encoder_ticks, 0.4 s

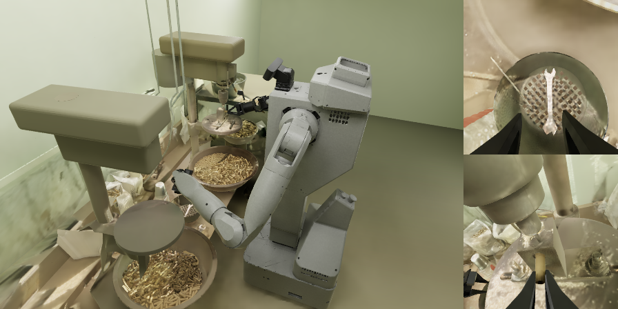R joints 22 -70 -7 148 -95 -8 -44, 446 -229 490, 92 24 -32, 12 -93 -34, 9. L joints 17 38 -31 -97 -20 31 68, 550 163 157, 18 -43 -89, -98 -15 -13, 38. Camera -145 1185 1240, 31 -76 -56, -93 -38 0
2301,1250,1967,3737,970,1957,1542,9,2236,2478,1697,940,1818,2398,2817,38

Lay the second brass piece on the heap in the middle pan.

2569,1387,1698,3806,1036,1794,1632,0,2236,2478,1697,940,1818,2398,2817,38
